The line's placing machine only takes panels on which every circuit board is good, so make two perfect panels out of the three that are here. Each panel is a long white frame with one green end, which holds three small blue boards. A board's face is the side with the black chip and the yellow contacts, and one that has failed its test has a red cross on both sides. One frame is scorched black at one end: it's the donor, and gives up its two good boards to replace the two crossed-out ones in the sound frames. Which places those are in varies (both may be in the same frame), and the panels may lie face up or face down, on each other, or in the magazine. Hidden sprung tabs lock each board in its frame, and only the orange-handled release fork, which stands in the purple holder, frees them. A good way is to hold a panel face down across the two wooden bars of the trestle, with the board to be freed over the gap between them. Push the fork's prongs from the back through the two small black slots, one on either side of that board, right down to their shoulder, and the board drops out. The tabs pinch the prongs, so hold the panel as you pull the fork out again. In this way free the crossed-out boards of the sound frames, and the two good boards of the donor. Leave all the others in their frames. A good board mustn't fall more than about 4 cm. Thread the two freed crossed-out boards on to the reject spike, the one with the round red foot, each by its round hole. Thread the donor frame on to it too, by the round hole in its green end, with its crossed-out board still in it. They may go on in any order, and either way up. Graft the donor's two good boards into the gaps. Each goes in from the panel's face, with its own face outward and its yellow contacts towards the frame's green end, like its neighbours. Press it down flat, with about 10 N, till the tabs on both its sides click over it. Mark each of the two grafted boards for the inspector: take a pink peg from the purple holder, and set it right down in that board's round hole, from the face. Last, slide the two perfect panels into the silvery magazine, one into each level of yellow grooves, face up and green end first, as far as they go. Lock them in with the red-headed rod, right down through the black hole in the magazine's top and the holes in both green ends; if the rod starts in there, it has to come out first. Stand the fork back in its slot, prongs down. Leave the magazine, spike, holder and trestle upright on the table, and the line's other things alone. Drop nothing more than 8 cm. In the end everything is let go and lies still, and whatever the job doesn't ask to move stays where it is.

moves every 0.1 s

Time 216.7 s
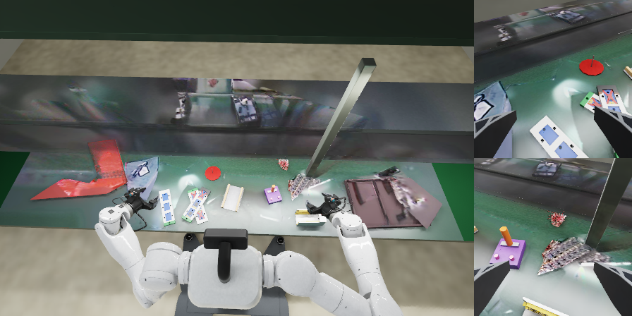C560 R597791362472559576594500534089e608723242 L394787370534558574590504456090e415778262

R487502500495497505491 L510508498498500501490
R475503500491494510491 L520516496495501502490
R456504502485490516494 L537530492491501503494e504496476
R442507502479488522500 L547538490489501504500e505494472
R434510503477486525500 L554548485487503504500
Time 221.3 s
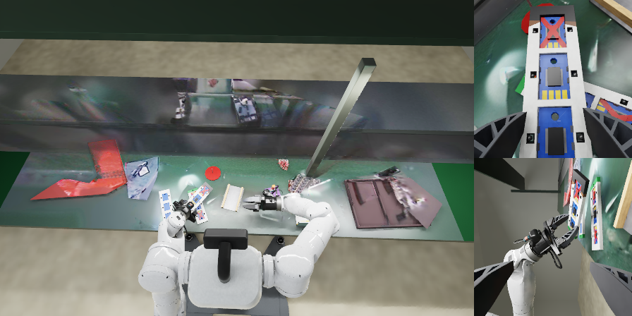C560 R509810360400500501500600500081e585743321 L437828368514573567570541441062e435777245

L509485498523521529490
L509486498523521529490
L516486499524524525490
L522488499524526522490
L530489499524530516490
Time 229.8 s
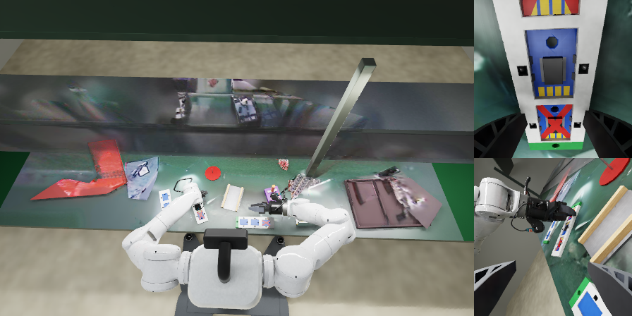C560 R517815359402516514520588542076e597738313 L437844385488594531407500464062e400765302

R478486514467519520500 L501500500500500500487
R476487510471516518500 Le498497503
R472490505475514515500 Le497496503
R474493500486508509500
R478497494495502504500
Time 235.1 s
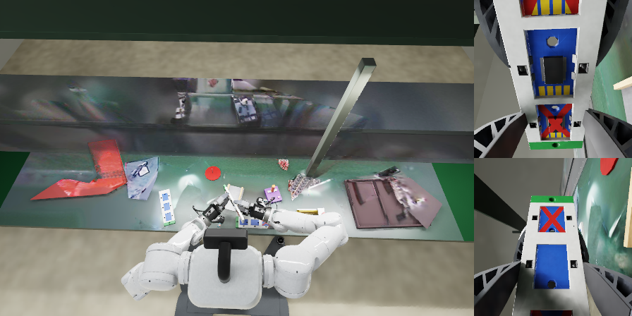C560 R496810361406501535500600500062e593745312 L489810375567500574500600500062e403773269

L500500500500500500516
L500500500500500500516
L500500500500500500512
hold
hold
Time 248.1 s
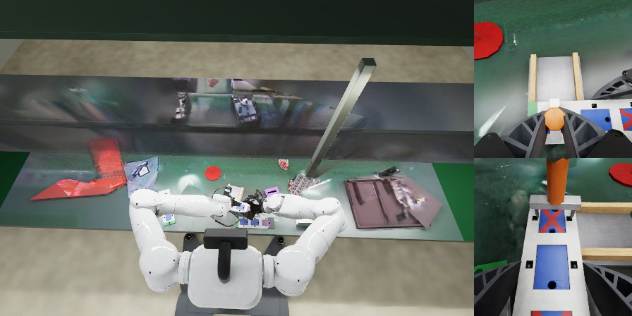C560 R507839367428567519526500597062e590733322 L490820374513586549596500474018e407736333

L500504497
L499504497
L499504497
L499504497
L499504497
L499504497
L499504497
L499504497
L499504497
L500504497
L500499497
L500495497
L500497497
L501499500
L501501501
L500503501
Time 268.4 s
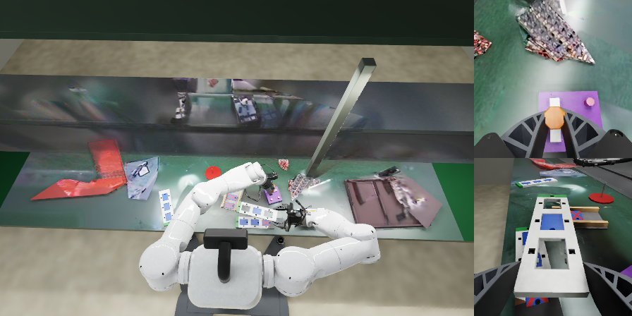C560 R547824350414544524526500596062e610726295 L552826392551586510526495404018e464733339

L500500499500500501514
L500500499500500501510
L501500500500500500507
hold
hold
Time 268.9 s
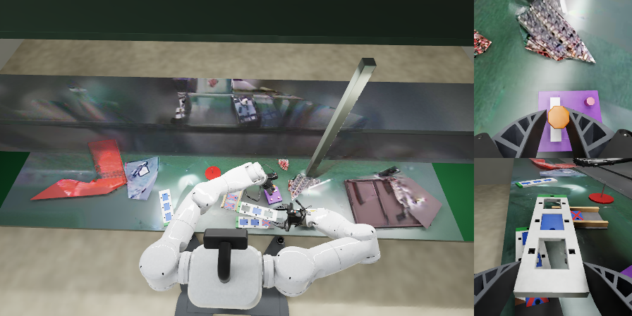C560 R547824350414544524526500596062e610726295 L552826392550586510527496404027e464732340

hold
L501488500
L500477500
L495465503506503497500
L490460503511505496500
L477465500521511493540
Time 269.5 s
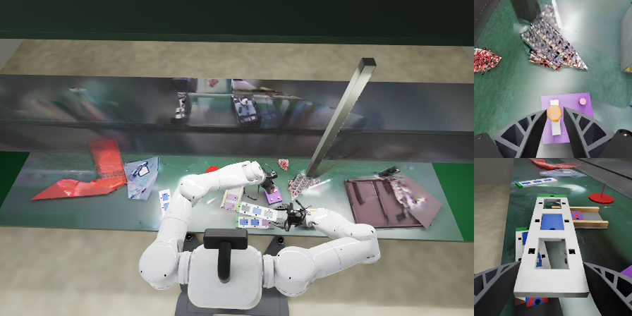C560 R547824350414544524526500596062e610726295 L550816391553584513522501403027e455725344

L470469498530517490540
L458479493533519490539
L458480493535519489520
L457484491535519489508
L458486491535519489500
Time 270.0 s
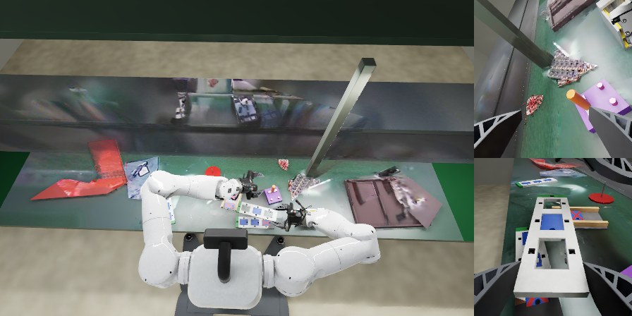C560 R547824350414544524526500596062e610726295 L535802388578552534496559419079e425717345

R505495501494503505490 L457489492535518490500
R509490501488506509490 L458491492535518489500
R517485503480511515490 L460496492534518489500e481520490
R521480503472514520490 L460499493534517490500
R517478505469515522490 L469501496529515492500
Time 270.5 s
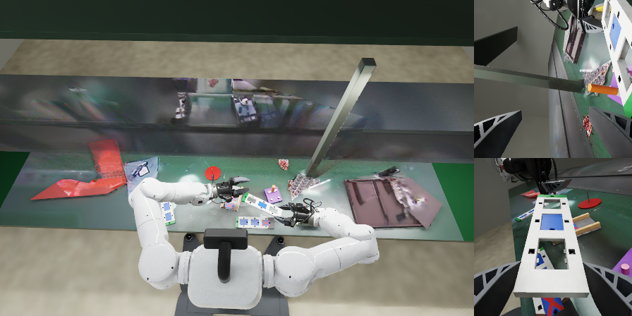C560 R553814352408528527537541584062e610727295 L514795383597508521495598481079e414724340

R510477505469516523490 L479502498523512493500
R498477504469516524490 L498500503514507496500
R491478504468516524490 L510503506506503499500
R478477503468515525490 L511499503
R470477503469515525490 L505499501
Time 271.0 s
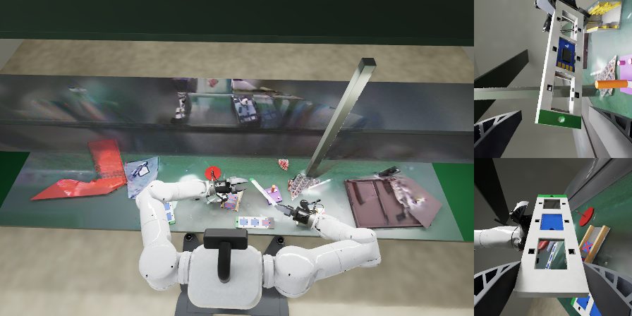C560 R548802356411507546524591534062e611728292 L514795384599500512500600500079e418731340

R466479501472513523490
R467482501476512519490
R475487500483508514490
R482490499489505510490
R493496500494502504490
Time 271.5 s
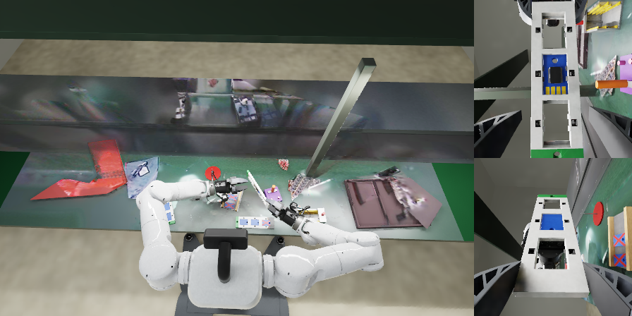C560 R535796357419501558501600500062e612727289 L514795384599500512500600500079e418731341

R498498498
hold
hold
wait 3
L504501501
L509502502499499499500
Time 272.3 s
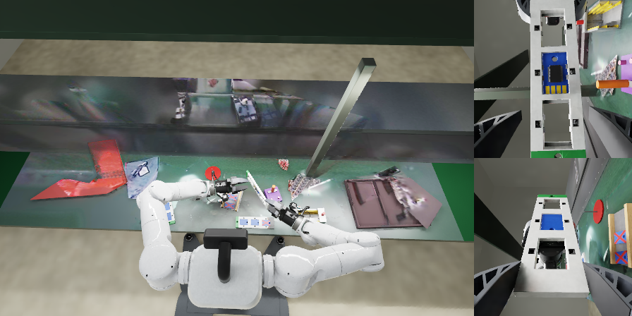C560 R535795357419501558501600499062e612727289 L515795384599500512500600500079e419731341

L513501504
L515502504
L513501505
L510501504
L506501503
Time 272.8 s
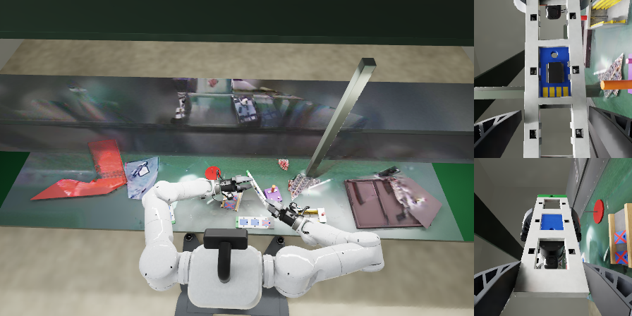C560 R535795357419501558501600499062e612727289 L521795386599499513501600499079e423733341

L503501501
L501501500500500500468
L500501500500500500468
L500501500500500500481
L500500500500500500487
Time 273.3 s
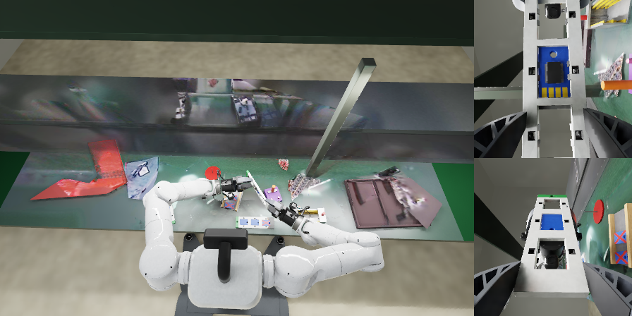C560 R535795357419501558501600499062e612727289 L521796387599499513501600499062e424734341

L500500500500500500487
L500500500500500500487
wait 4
R500500500500500500516
R500500500500500500516
R500500500500500500512
hold
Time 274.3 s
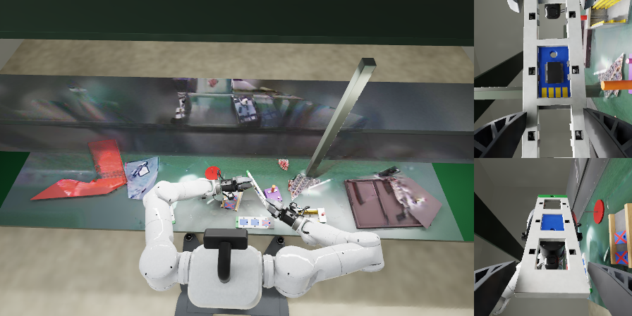C560 R535795357419501558501600499076e612726289 L521796386599499513501600499062e423733341

hold
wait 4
R511500502 L489501495500501501490
R522500504 L477501490500503502490
R523508503508495493500 L467507484503514513490
R518514499516489488500 L465512479505525523490
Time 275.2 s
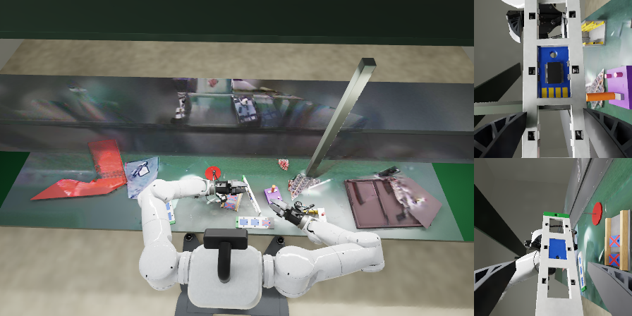C560 R541796357417501555504600503076e612726288 L514798380600507502493600500062e420730341

R509520497522485483500 L465512483508530528490
R503525494526482479500 L468513483509532529490
R500525493528480479500 L470514482510532529490
R501526493528479479500 L470516481512533529490
R500526492528479478500 L470517480514534528490
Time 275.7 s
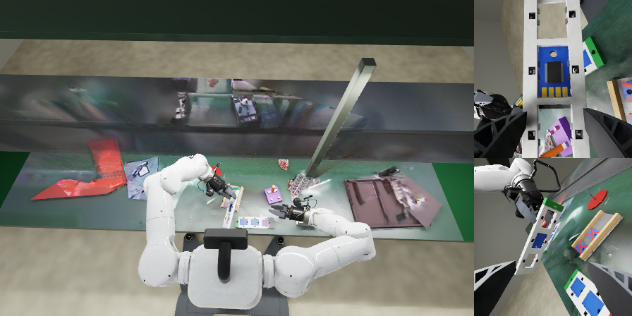C560 R543809353404517524528576558076e608729298 L494809367563562453450578537062e433712346

R500526492528480478500 L471518480515533527490
R500526493528480479500 L470521479517533525490e545465498
R500526493528480479500 L470522478518534524490e547465494
R498525492528479479500 L467524478520535524490
R497524491527479480500 L469524478521535521490
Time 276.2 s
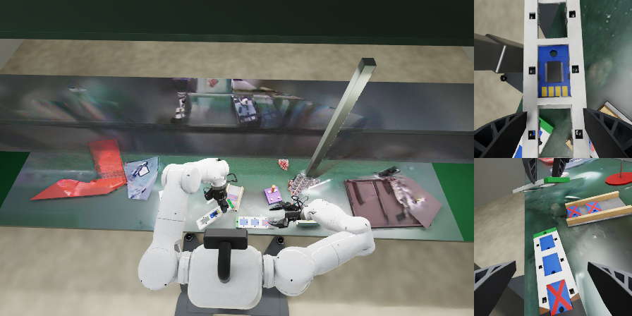C560 R544822349411546506522529593076e607726302 L480821358505591458459540582062e452697345

R496525493522483484500 L469525478521534520490
R495527493519486487500 L470526477521534519490
R493523494510492493500 L478530480516526515490
R492517496503497498500 L483535483511519511490e510530503
R496511498 L490532489505510506490e492534510
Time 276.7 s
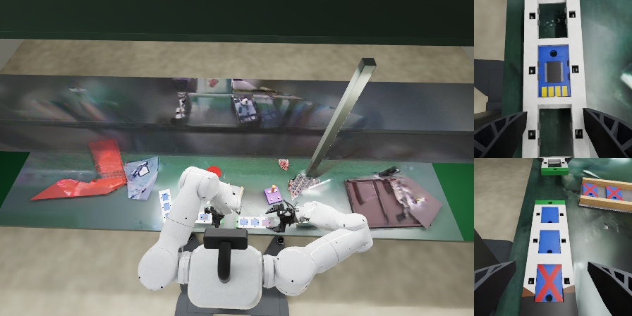C560 R541834347421561504505500600076e606726304 L466837350465593501503500600062e467698340

R499504498 L499528488
L500518498
L498511500e488515506
L498505500e488509505
L500503499
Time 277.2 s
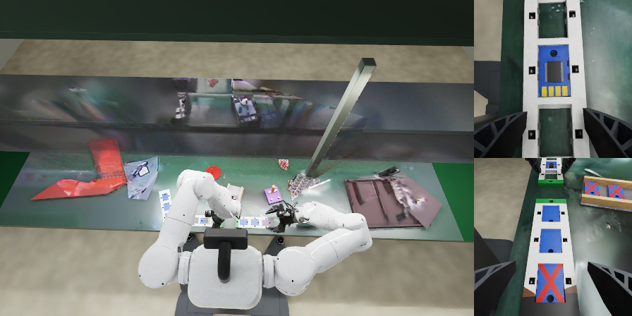C560 R541835346421562504505500600076e606727305 L466844349464593501504500600062e463707343

L500502499
L500502499
L500502499
L500502499
L500502499
L500502499
L500502499
L500502499
L500502499
L500502499
L500502499
R499505500 L500501499500500500516
R498510499 L500500499500500500516
R496515499 L500487500500500500512
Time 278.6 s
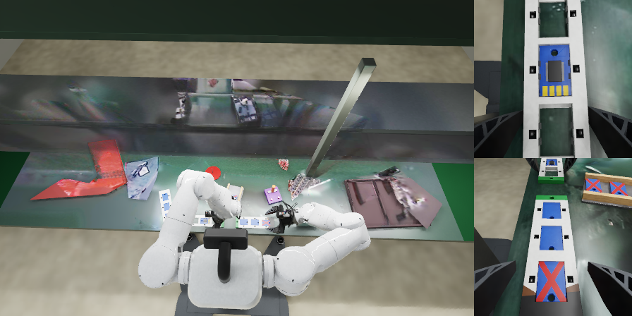C560 R541838346421562504505500600076e605728306 L466843348464593501504501600076e462706343

R494517500 L500475501e490478500
R494514500 L511469515499502489468e475467502
R495510501 L523469527498504478468
R497506502 L531472543498506469480
R498503501 L539478550497508461500
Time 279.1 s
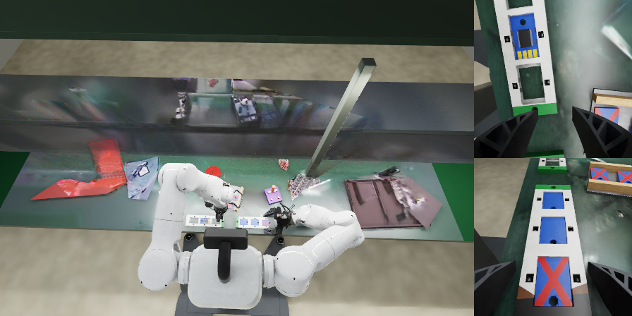C560 R539844346421562503504500600076e602732309 L480830358501600497515503599045e449694344

R499501501500500500472 L531491548497506465500
R499500501500500500472 L522504540497503472500
R499500502500500501483 L511517518497501485500
R499500501500500501487 L500522505499500496500
R499500501500500500487 L500514498
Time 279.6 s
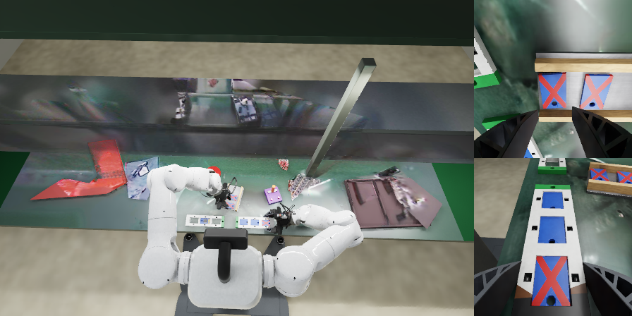C560 R539844346421561503504500600062e601733309 L489833371534594492521501598045e437703346

R499500501500500500487 L499506499
L499501500
hold
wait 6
R500490500 L499506500500498500500
R500481500 L499511500500497500500
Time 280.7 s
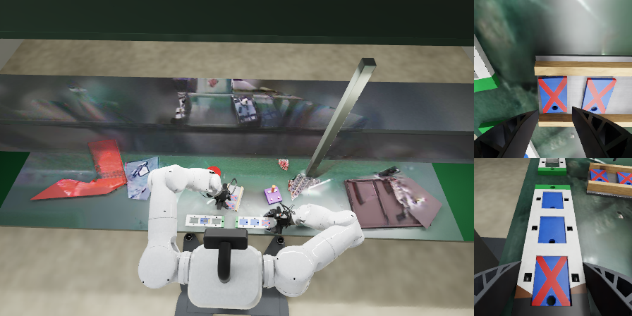C560 R538842346421562503504500600062e602732309 L489835371534594493520500598045e437705346

R500478501 L499516499
R500481500 L499518500
R500489499 L500516499
R500495500 L499512499
L500507500
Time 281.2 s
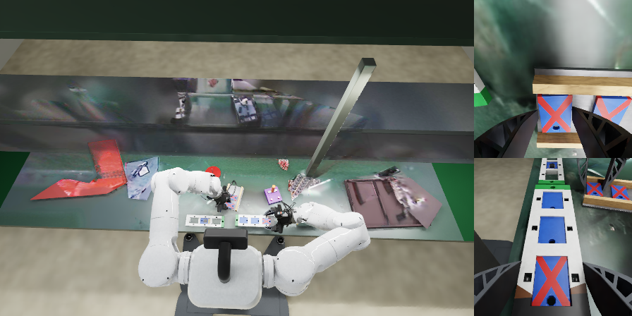C560 R538836346421561503504500600062e605728306 L488842371534594493519501598045e438711347

L500505500
L500502500500499501473
L500501500500499501473
L500500500500500500484
L501500500500500500487
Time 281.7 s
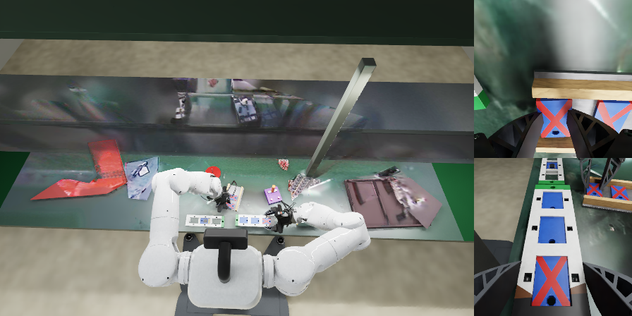C560 R538836346421561503504500600062e605728306 L488843371533594493518501598031e438711347

L500500500500500500487
L500500500500500500487
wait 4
L500488501
L499477501
L492470517500489500490
L485469530500479500490
L475470544501470500490
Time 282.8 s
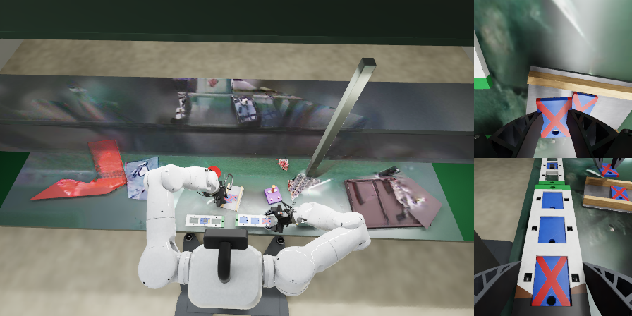C560 R538836346421561503504500600062e605728306 L485833376533594497504502600031e434704346

L471471553501464500490
L467475557501461499490
L467478559502461499490
L466484558501461500490e492502498
L468487557501461500490e499507501
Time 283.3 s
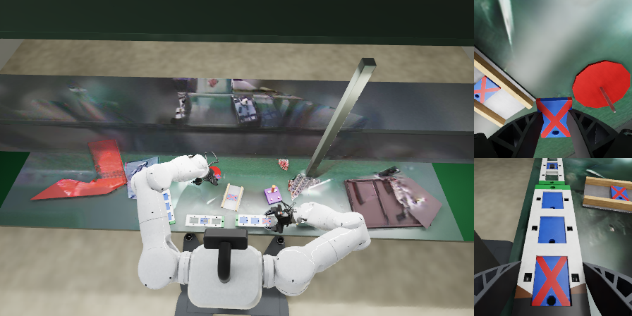C560 R538836346421561503504500600062e605728306 L467821407525594522433501574031e424702344

L473498546501467500490
L479506536500473500490
L488515518499485500490
L498518507500496499490
L501513499
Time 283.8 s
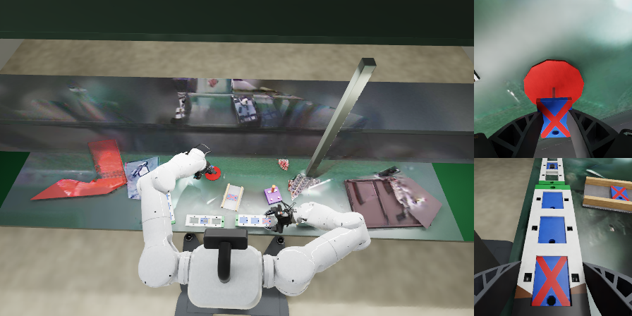C560 R538836346421561503504500600062e605728306 L459825420517594529413500549031e426710345

L501505499
hold
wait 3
L501503500
L501506500
L501507499
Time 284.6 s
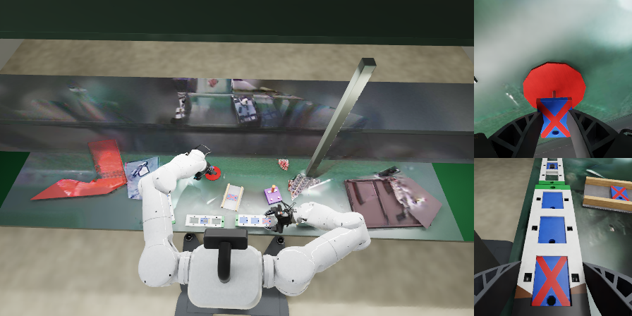C560 R538836346421561503504500600062e605728306 L459827420517594529413500549031e426712345

L501507499
L500506500
L500507500
L500509500
L500511499
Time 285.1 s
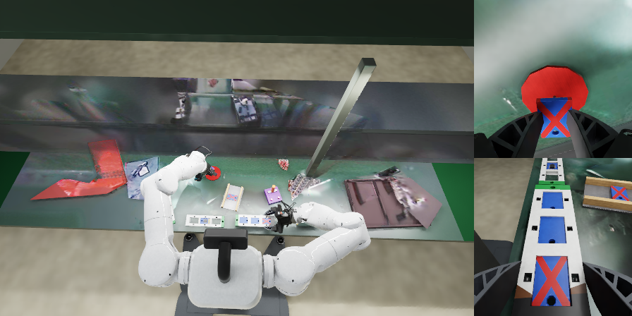C560 R538836346421561503504500600062e605728306 L459831420517594529413501549031e427715346

L500517499
L500521499
L500520498
L499516498
L499513499
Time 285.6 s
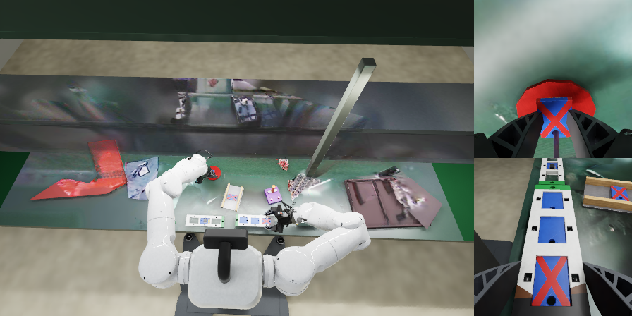C560 R538836346421561503504500600062e605728306 L459839420517594529413501549031e430722345

L499512499
L500508499
L500503499
hold
hold
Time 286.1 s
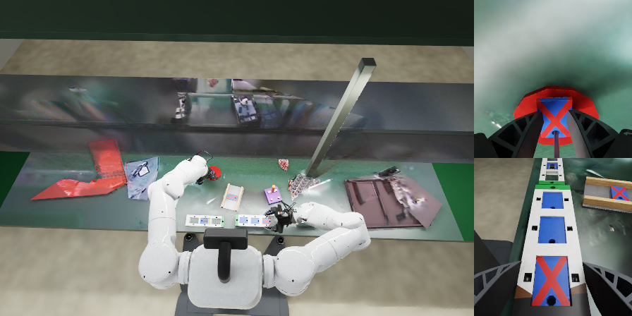C560 R538836346421561503504500600062e605728306 L459841420517594529413501549031e431724345

L499500499500500501514
L499500499500500501510
L500500500500500500506
hold
hold
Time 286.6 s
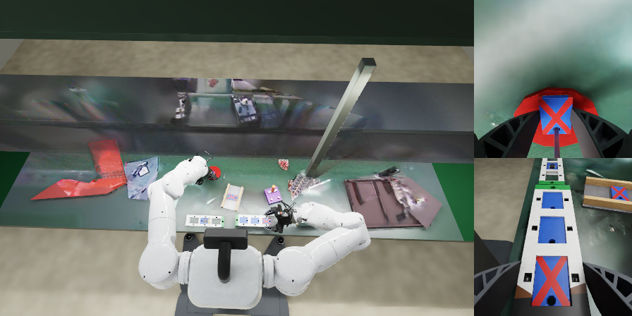C560 R538836346421561503504500600062e605728306 L459842420517594529413500550041e430723345

hold
L500488501
L500477501
L499465503
L499461503
L505465498495491497500
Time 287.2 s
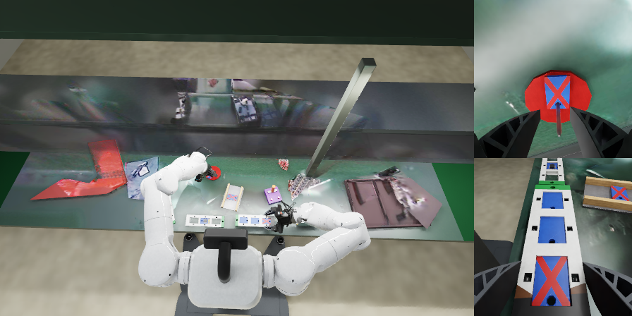C560 R538836346421561503504500600062e605728306 L460831419517594528413501550041e427714346

L510471491489483494500
L519482483483475492500
L522490479479469491500
L527496476478467490500
L526500474477466490500
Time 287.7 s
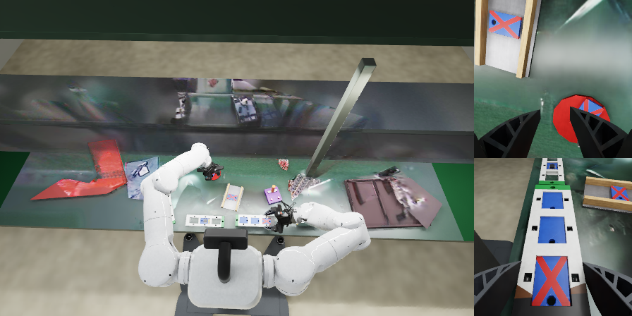C560 R538836346421561503504500600062e605728306 L470823408524597503403524492041e428713346

L526502473476466489500
L525504473476466489500
L524507472475466490500e501516499
L524508472475466490500e496517498
L523510472476466491500
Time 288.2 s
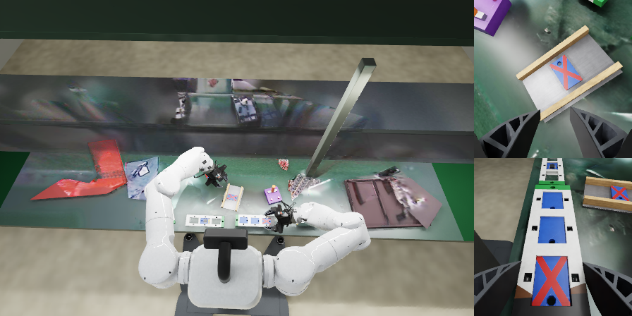C560 R538836346421561503504500600062e605728306 L483824395546587484436521426040e428721345

L524511471475466489500
L520515473478471490500
L517520476481475492500
L511521485488485495500
L503521492495495498500
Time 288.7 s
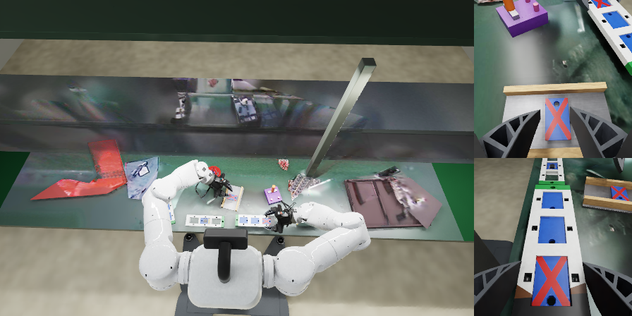C560 R538836346421561503504500600062e605728306 L491833385564575483474500403040e423731342

L501511497
L502504497
hold
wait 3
L501504499
L501509499
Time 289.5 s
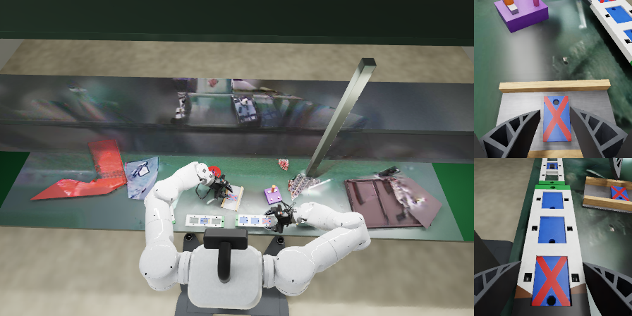C560 R538836346421561503504500600062e605727306 L492835385565574483474500403040e425734341

L501514498
L501517498
L501515498
L500512498
L500507499
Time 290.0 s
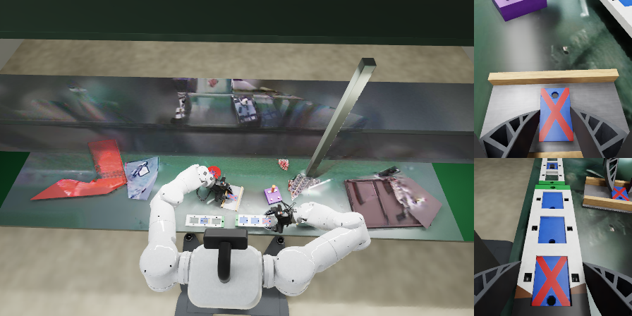C560 R538836346421561503504500600062e605727306 L492842384565574482474499403040e429740340

L500504499
L501502500500501500477
L500501500500501500477
L501500500500500500487
L500500499500500500487
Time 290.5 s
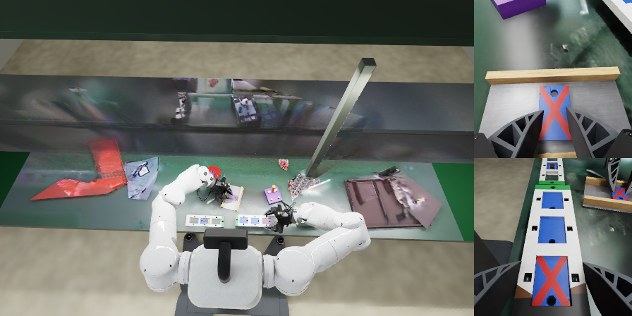C560 R538836346421561503504500600062e605727306 L492843384565574482474499404031e430741340

L500500500500500500487
hold
hold
hold
hold
L499487501
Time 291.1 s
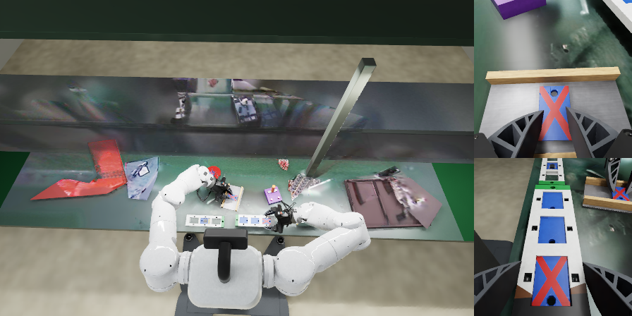C560 R538836346421561503504500600062e605727306 L492842384565574481474499404031e428739340

L498474502500498500490
L485466520501486500490
L472465532501476500490
L459466544501466500490
L453467550501459500490
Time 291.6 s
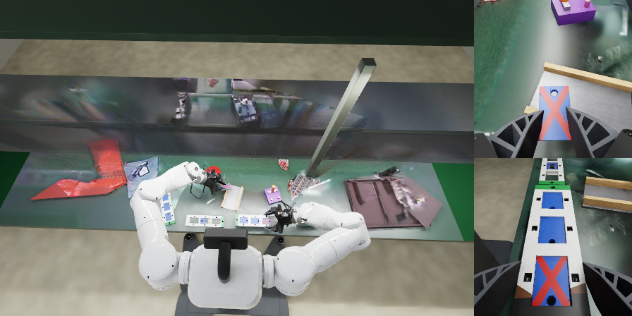C560 R538836346421561503504500600062e605727306 L481828397566575508514499401031e411727339

L450473552501456500490
L450477551501456500490
L457489543500463500490
L464498537500468500490
L480511520500482500490
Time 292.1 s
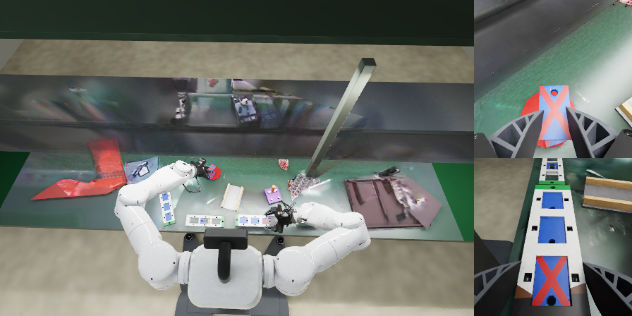C560 R538836346421561503504500600062e605727306 L460822420546575548573499431031e399724333

L492518505500494500490
L498514499
L500505499
hold
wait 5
L499502501
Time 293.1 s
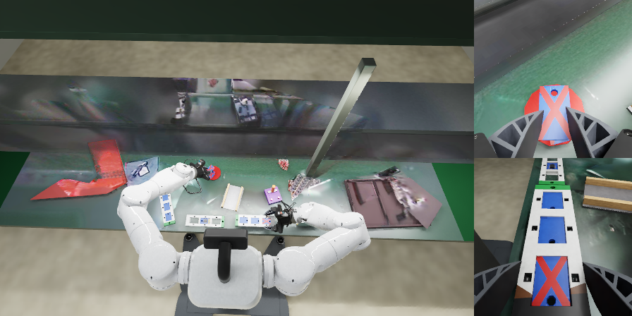C560 R538836346421561503504500600062e605727306 L459826421544575550575500434031e401727333

L499505501
L500507499
L501508498
L500508498
L500508498
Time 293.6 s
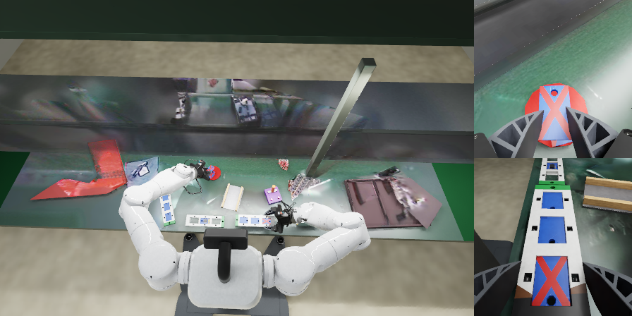C560 R538836346421561503504500600062e605727306 L458828421544574550575500434031e402728333

L500511498
L500513498
L500518497
L499524494
L498525492
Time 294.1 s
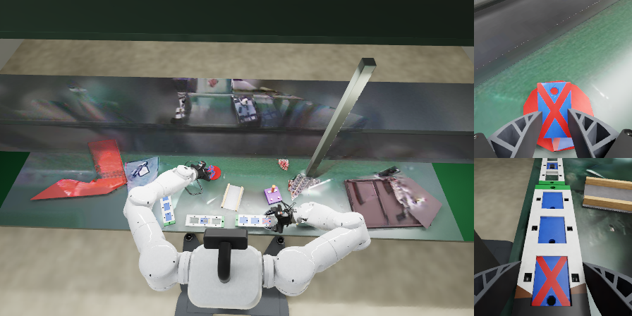C560 R538836346421561503504500600062e605727306 L459832423545573551575500434032e405732334

L499520493
L498514496
L497514495
L496512493
L495511492
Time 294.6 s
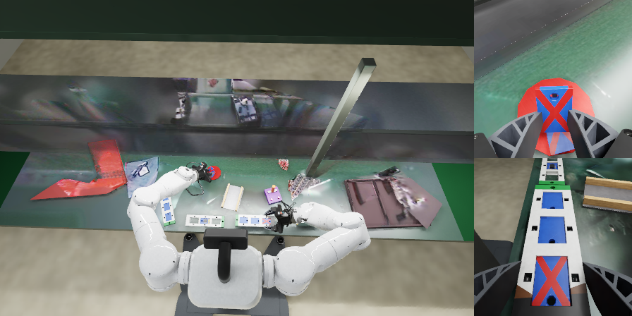C560 R538836346421561503504500600062e605727306 L460836423546573551575500434032e407734334

L495510492
L495510492
L494510492
L494510492
L495510492
L495510492
L494510492
L494510492
L495510492
L495510492
L494510492
L497498496
L500487500
L500479500
L498475501
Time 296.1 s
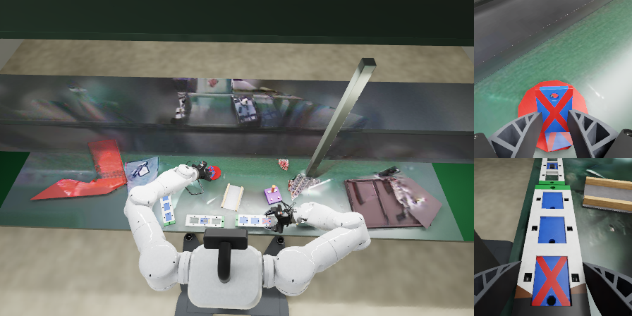C560 R538836346421561503504500600062e605727306 L460831422544575549575499434031e405731334

L496486500
L497494501
hold
hold
hold
L493499490497504507490
